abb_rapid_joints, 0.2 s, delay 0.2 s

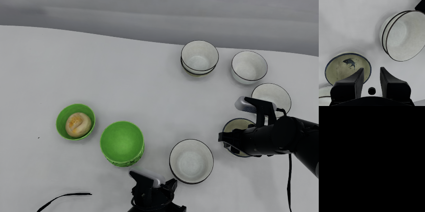R joints 8 109 -60 22 34 -3, 357 -175 129, 17 24 -96, -1 97 24, 27. L joints -64 132 -39 -28 -51 -27, 254 -35 50, 65 -49 -58, 29 87 -40, 0. Camera 163 -7 751, 40 4 -91, 11 -99 0
T_ROB_R: MoveAbsJ [8.3,108.6,-60.3,21.7,34.2,-3.1], vmax, fine, tool0;
T_ROB_R: g_MoveTo 27.4;
T_ROB_L: MoveAbsJ [-63.9,131.8,-39.4,-28.5,-51.3,-27.2], vmax, fine, tool0;
T_ROB_L: g_MoveTo 0.0;

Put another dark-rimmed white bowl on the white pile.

T_ROB_R: MoveAbsJ [0.3,114.4,-69.7,19.5,41.2,-4.5], vmax, fine, tool0;
T_ROB_R: g_MoveTo 27.6;
T_ROB_L: MoveAbsJ [-65.2,131.7,-37.6,-29.1,-53.0,-28.3], vmax, fine, tool0;
